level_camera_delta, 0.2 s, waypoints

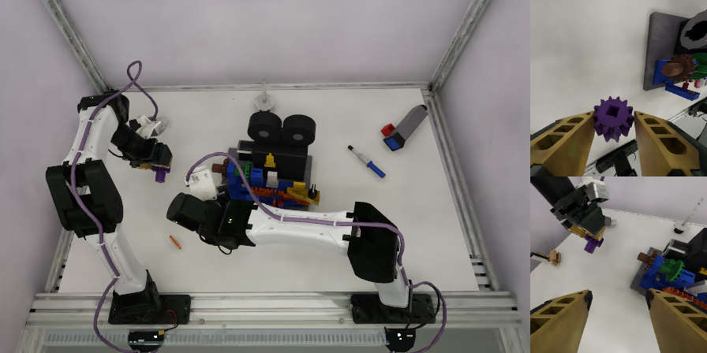R -167 778 391, -34 59 73, 92 5 39, 65. L -303 834 514, 39 92 -1, 91 -38 -18, 46. Camera 966, -2 87 49, 100 2 0

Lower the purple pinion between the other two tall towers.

R480504513489508515499 L550483475490483470454
